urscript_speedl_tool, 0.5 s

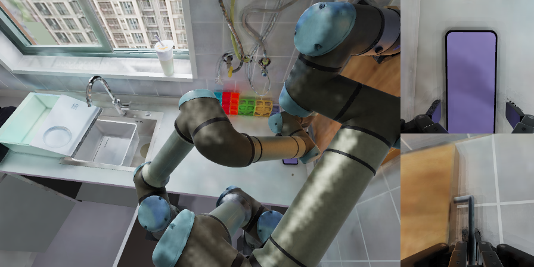R 450 284 395, 92 27 30, 29 -96 -3, 10. L 380 963 516, 0 100 0, -100 0 5, 87. Camera 983, -6 85 53, 100 7 0

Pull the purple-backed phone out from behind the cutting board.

speedl(in_tool([0.000, 0.000, 0.000, 0.00, 0.00, 0.00]), a=5) # right
rq_move(255) # right
speedl(in_tool([0.000, 0.001, 0.005, 0.00, 0.00, -0.01]), a=5) # left
rq_move(23) # left
